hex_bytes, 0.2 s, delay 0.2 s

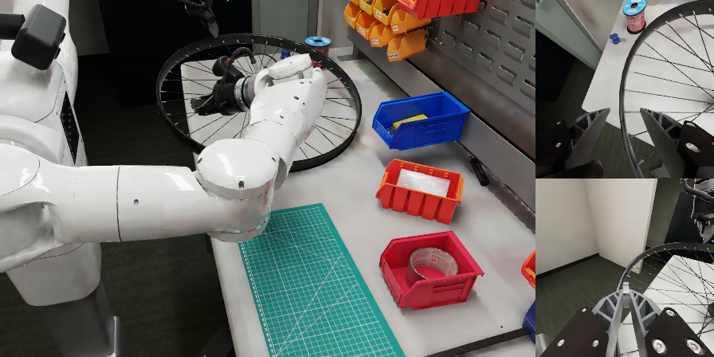R -152 487 935, -72 40 57, 61 -3 79, 8. L -172 462 1346, 23 89 40, 51 24 -82, 47. Camera 653, 0 60 80, 100 0 0

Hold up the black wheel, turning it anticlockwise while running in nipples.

800800800800800800FFF8037DC875800800800675
